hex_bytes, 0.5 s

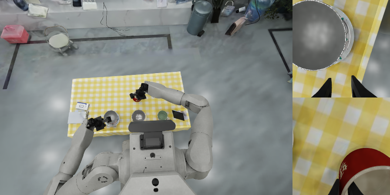R -67 1288 472, -34 92 -17, -38 3 92, 10. L -340 1226 229, 22 96 17, 33 9 -94, 24. Camera 1361, 1 94 35, 100 -1 0

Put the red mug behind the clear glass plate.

8248477907F38047FCB80800800800800800800B90
